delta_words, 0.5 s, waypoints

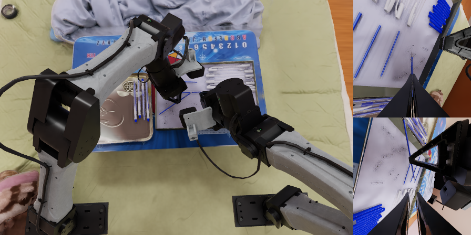R 92 628 253, -36 69 63, -34 -72 60, 16. L 18 658 260, 35 89 -28, 45 -42 -79, 2. Camera 715, 3 95 30, 100 -3 0

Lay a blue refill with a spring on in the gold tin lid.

R left 31 down 8 away 22 tipnear 33 cw 17 tipright 14 close 3 L left 170 up 67 away 20 tipaway 41 ccw 37 tipright 10 close 2
